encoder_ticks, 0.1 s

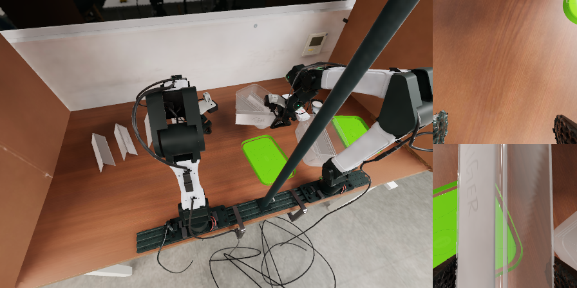R joints 6 85 60 -52 -27 -61, 289 -138 136, 16 48 -86, 95 -32 0, 61. L joints -5 100 74 -54 26 64, 347 147 125, 13 -45 -88, -95 -32 2, 76. Camera -168 234 667, 59 -16 -79, -26 -96 0
2118,3011,2736,1458,1739,1351,61,1995,3183,2891,1439,2339,2773,76

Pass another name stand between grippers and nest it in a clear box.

2079,2886,2628,1490,1775,1492,57,2014,3152,2853,1500,2299,2639,76
